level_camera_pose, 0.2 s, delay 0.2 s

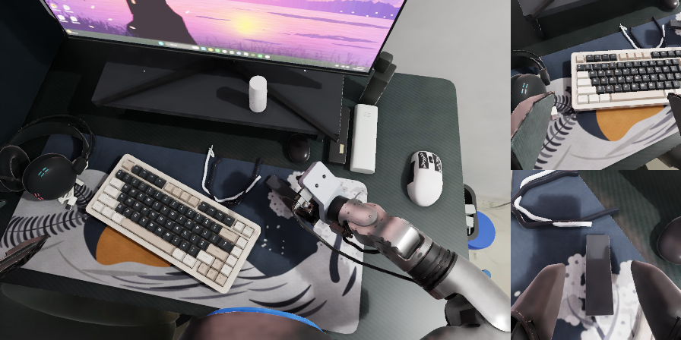R 72 615 204, -65 55 52, 63 1 77, 48. L -320 445 101, 48 57 67, 83 -3 -56, 82. Camera 670, 0 93 37, 100 0 0
R518654301435555552563501577048 L420611275548557567583497444082

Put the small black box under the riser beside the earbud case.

R517660302436558551563501578042
